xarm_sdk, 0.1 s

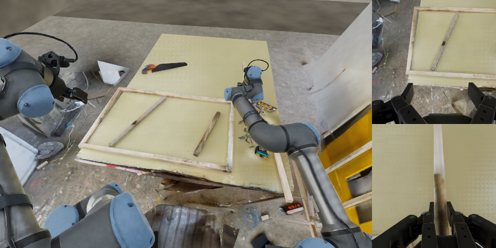R 1044 -302 51, 59 -4 -81, -6 -100 1, 23. L 372 458 428, 49 0 -87, 0 -100 0, 87. Camera -177 -31 935, 68 8 -72, 12 -99 0
right.set_servo_cartesian([1044.4, -302.1, 50.8, 179.6, -36.2, -3.2])
right.set_gripper_position(220)
left.set_servo_cartesian([371.5, 457.8, 427.8, -179.7, -29.3, -0.3])
left.set_gripper_position(845)

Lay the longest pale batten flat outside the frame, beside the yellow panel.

right.set_servo_cartesian([1044.7, -301.0, 51.2, 179.7, -36.3, -3.2])
right.set_gripper_position(1)
